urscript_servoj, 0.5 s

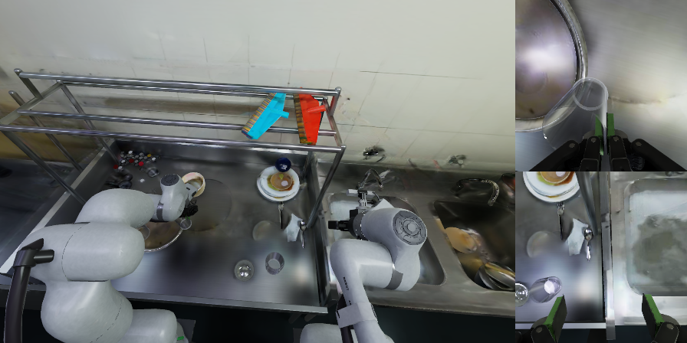R joints -2 -63 -7 -160 -3 125 -6, 348 -351 398, 48 1 -88, 1 -100 0, 87. L joints 6 5 -3 -142 6 152 -19, 499 334 114, 9 6 -99, 30 -95 -3, 6. Camera -40 -49 1096, 67 3 -74, 6 -100 2
servoj([-0.0432, -1.1031, -0.1169, -2.7997, -0.0493, 2.1844, -0.0966]) # right
rq_move(0) # right
servoj([0.0975, 0.0898, -0.0457, -2.4795, 0.1064, 2.6513, -0.3289]) # left
rq_move(237) # left

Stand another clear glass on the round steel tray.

servoj([0.1867, 0.0730, 0.0165, -2.4560, 0.0157, 2.6162, -0.1002]) # left
rq_move(255) # left
